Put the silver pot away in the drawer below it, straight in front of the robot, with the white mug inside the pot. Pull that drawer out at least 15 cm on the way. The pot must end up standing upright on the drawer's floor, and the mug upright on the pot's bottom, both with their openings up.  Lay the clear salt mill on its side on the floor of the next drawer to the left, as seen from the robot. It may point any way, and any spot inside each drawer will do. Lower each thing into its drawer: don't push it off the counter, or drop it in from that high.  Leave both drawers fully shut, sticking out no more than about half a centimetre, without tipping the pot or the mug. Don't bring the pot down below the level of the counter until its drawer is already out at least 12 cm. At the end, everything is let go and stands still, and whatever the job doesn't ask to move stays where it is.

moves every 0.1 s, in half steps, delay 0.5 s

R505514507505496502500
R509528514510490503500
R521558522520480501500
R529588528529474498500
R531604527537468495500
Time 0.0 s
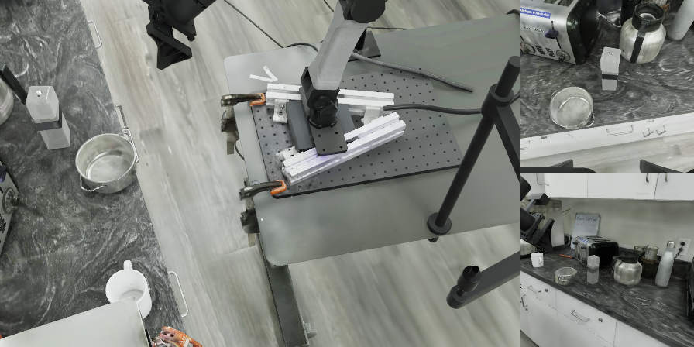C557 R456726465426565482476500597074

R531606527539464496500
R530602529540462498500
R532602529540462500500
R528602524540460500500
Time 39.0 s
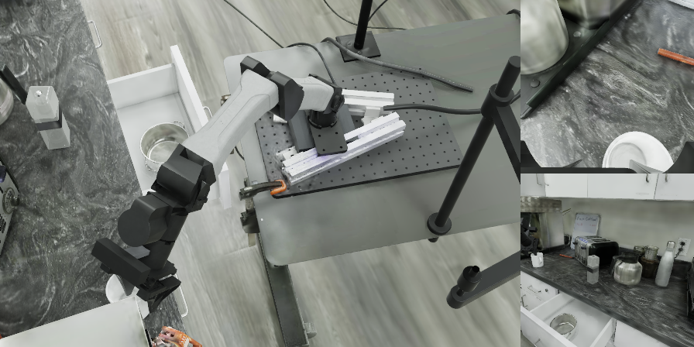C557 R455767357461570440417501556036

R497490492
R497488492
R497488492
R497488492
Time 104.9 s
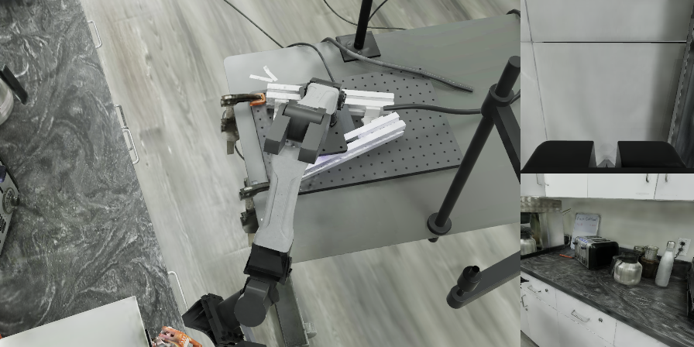C557 R467810366422553467451415479000

R470490511501506504500
R498486518502506506500
R524480525500506506500
R549476540502506506514
R565472551504506505506
R568462539
R570434528495504504500
R570418530493506505510
R551422528492508503540
R532436524492508503540
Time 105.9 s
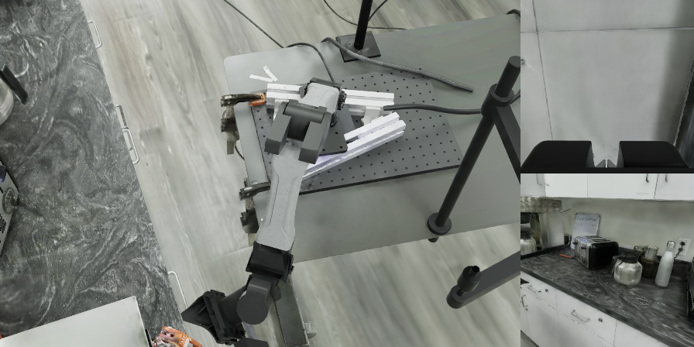C557 R471811371421554470452416476004

R515462524494508502540
R510478526499506503528
R509484524501504502516
R508482523
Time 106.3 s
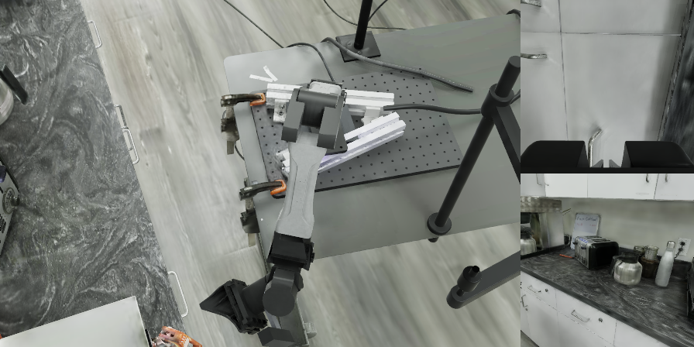C557 R480804372421553469452415477025

R508480521
R508480521
R507482514
R507486506
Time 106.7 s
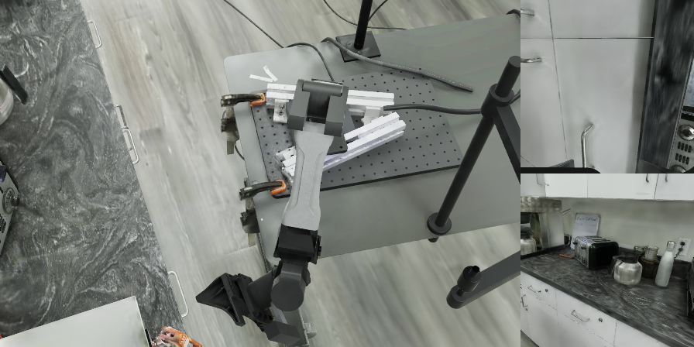C557 R481801373421553469452415479073

R505494502
R505502502
R503504503
hold
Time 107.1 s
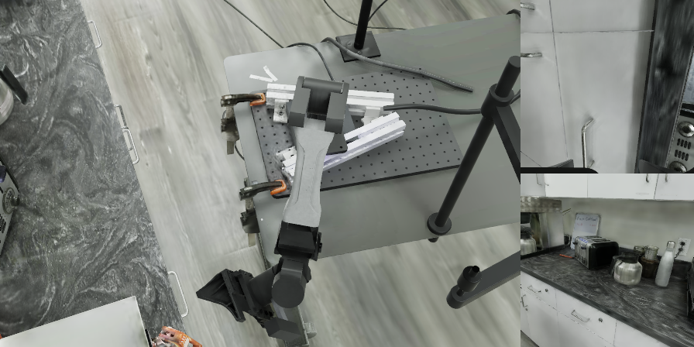C557 R481799375420552470452415480073

hold
hold
hold
hold
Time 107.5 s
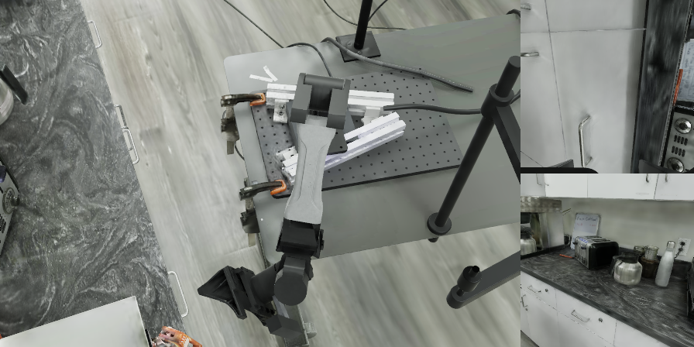C557 R482799375420552470452414480073

hold
hold
hold
hold
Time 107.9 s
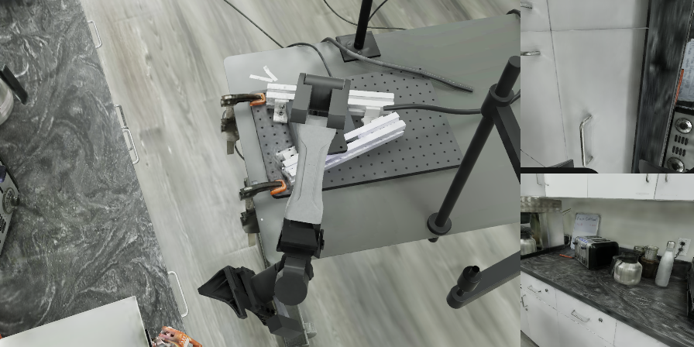C557 R482799375420552470452414480073

hold
hold
hold
hold
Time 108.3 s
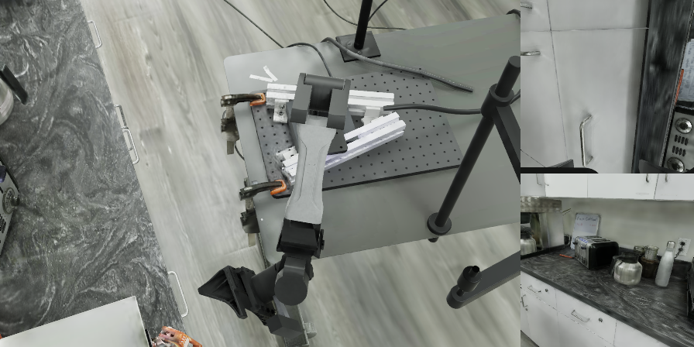C557 R482799375420552470452414480073

hold
hold
hold
hold
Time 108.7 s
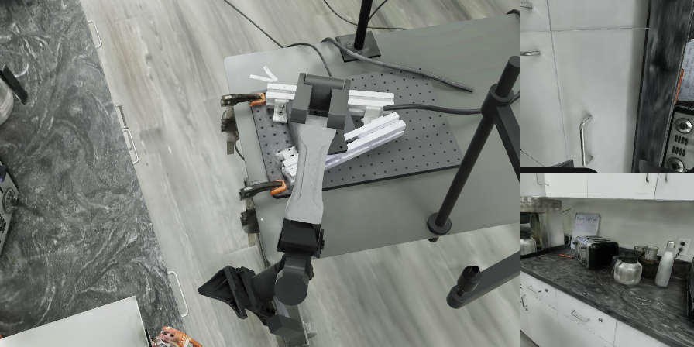C557 R482799375420552470452414480073

done
